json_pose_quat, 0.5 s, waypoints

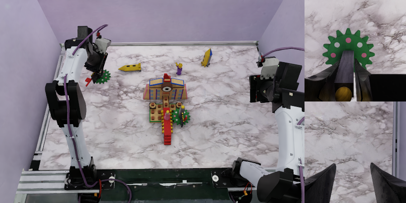R 280 -375 224, 70 -12 -70, 1 -99 17, 56. L 474 290 118, 40 -20 -90, -41 -91 1, 18. Camera -166 52 944, 50 -1 -87, -1 -100 0
{"right": {"position": [0.280, -0.375, 0.224], "rotation": [0.078, 0.922, 0.037, 0.377], "gripper": 0.056}, "left": {"position": [0.474, 0.290, 0.118], "rotation": [0.055, 0.952, -0.205, 0.221], "gripper": 0.018}}

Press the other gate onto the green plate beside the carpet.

{"left": {"position": [0.335, 0.132, 0.160], "rotation": [0.004, 0.976, -0.055, 0.210], "gripper": 0.000}}
